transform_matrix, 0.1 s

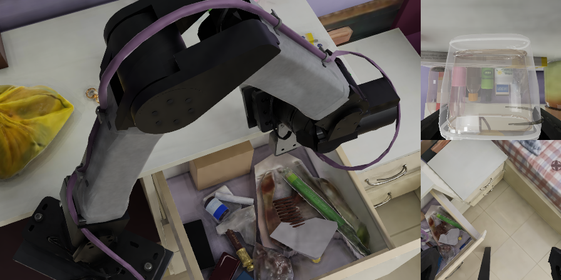R 283 -275 315, 48 0 -88, -1 -100 -1, 90. L 331 98 77, 59 61 -53, -72 69 -1, 69. Camera -116 5 716, 44 18 -88, 40 -92 1
right matrix: 0.878 -0.013 0.479 0.283 -0.017 -1.000 0.004 -0.275 0.479 -0.011 -0.878 0.315; gripper: 0.090
left matrix: -0.363 -0.720 0.591 0.331 -0.390 0.694 0.605 0.098 -0.846 -0.011 -0.533 0.077; gripper: 0.069

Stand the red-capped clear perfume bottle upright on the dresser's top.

right matrix: 0.878 -0.013 0.479 0.283 -0.017 -1.000 0.005 -0.274 0.479 -0.013 -0.878 0.315
left matrix: -0.360 -0.714 0.600 0.331 -0.360 0.700 0.617 0.100 -0.860 0.006 -0.509 0.063; gripper: 0.062
